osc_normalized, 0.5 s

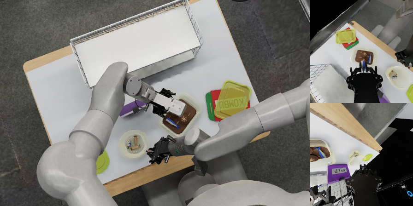R 224 121 131, 7 56 -82, -65 66 39, 8. L 343 4 130, -41 -43 -80, -69 72 -3, 14. Camera 285 88 1378, 7 -3 -100, -38 -92 0

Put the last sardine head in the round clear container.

[0.180, 0.179, -0.060, -0.270, -0.361, 0.271, 1.00, -0.112, -0.240, -0.175, 0.056, -0.405, -0.253, 1.00]
